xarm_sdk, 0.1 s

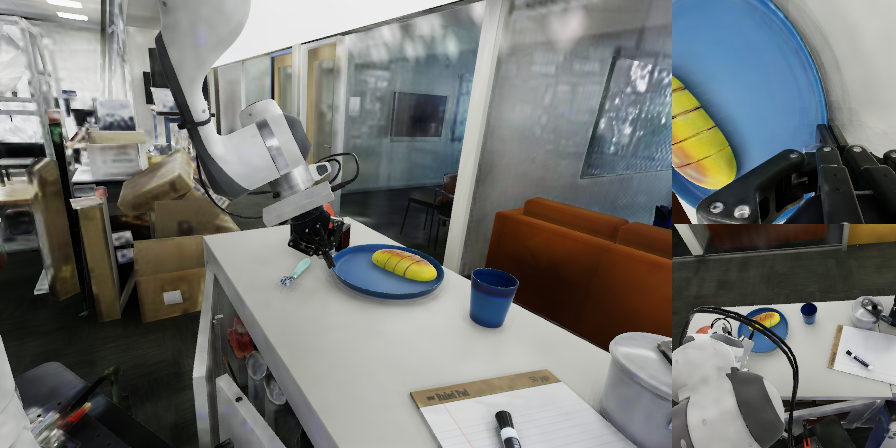R 572 -61 29, 23 -38 -90, -45 78 -44, 4. Camera -36 -402 349, 83 45 -32, 49 -87 5
arm.set_servo_cartesian([572.4, -61.1, 28.7, -153.8, 0.4, -150.0])
arm.set_gripper_position(39)

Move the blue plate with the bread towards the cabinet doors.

arm.set_servo_cartesian([569.6, -59.6, 50.7, -152.8, -0.2, -150.0])
arm.set_gripper_position(0)
